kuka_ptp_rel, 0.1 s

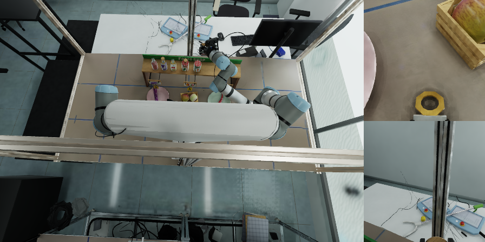R joints 51 -46 111 -69 83 40, 664 -96 544, 83 36 -43, 39 -92 0, 32. L joints -13 -108 -104 -115 -75 -60, 345 156 26, 43 -14 -89, -36 -93 -3, 39. Camera -233 23 1540, 29 2 -96, 4 -100 -1

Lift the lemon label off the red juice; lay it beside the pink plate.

R: GRIP(17.7)
L: PTP_REL {A1 0.00, A2 0.03, A3 -0.06, A4 0.07, A5 -0.07, A6 -0.04}
L: GRIP(29.6)
